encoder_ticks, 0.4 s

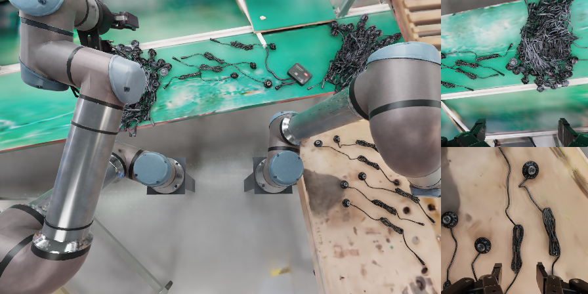R joints -7 -73 118 -135 -89 23, 71 -739 34, 1 0 -100, 87 -50 1, 46. L joints 71 -127 111 -104 -81 -16, 373 287 443, 53 -1 -85, -1 100 -2, 88. Camera -108 0 986, 23 -1 -97, -1 -100 0
1963,1215,3396,516,1031,2314,46,2860,598,3312,870,1124,1863,88

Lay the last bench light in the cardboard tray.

1963,1162,3368,596,1031,2314,46,2860,598,3312,870,1124,1863,88
